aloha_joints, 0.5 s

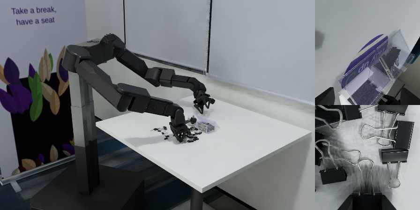R joints -67 20 93 -61 -77 -3 63, 547 -106 14, 10 9 -99, 65 -76 0, 24. L joints 45 -29 -29 49 113 35 -58, 598 263 58, 40 -72 -56, 62 -24 75, 60. Camera 987 -1670 802, -32 88 -34, 94 34 0
[0.786, -0.512, -0.498, 0.863, 1.974, 0.615, -1.014, 0.60, -1.163, 0.352, 1.616, -1.062, -1.339, -0.053, 1.093, 0.24]

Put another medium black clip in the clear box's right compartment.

[0.786, -0.512, -0.498, 0.863, 1.974, 0.615, -1.014, 0.61, -1.253, 0.428, 1.586, -1.226, -1.376, -0.120, 1.192, 0.20]
